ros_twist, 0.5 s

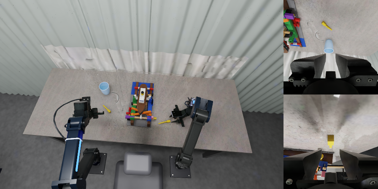R 316 -240 48, -17 68 -71, -97 -24 0, 40. L 252 289 310, 57 7 -82, -12 99 1, 23. Camera -82 -27 1173, 47 2 -88, 4 -100 0

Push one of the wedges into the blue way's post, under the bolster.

right_twist: {linear: {x: -0.005, y: 0.020, z: -0.062}, angular: {x: 0.00, y: 0.00, z: 0.00}}
right_gripper: {position: 0.040}
left_twist: {linear: {x: 0.000, y: 0.000, z: 0.000}, angular: {x: 0.00, y: 0.00, z: 0.00}}
left_gripper: {position: 0.024}
